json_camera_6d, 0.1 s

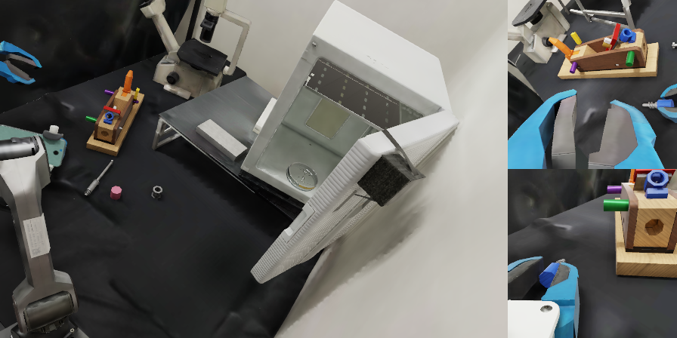R -596 -86 1036, -9 -56 83, 92 26 28, 21. L -603 -262 940, 52 17 84, 4 97 -23, 30. Camera 867, 37 -66 -66
{"right": {"position": [-0.596, -0.086, 1.036], "rotation": [0.369, -0.790, -0.490, 0.925, 0.258, 0.280], "gripper": 0.021}, "left": {"position": [-0.603, -0.262, 0.940], "rotation": [0.855, -0.153, -0.495, 0.044, 0.973, -0.226], "gripper": 0.030}}

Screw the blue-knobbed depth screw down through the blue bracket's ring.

{"right": {"position": [-0.584, -0.104, 1.016], "rotation": [0.362, -0.788, -0.497, 0.928, 0.255, 0.271], "gripper": 0.006}, "left": {"position": [-0.602, -0.262, 0.939], "rotation": [0.855, -0.154, -0.496, 0.044, 0.973, -0.227], "gripper": 0.030}}
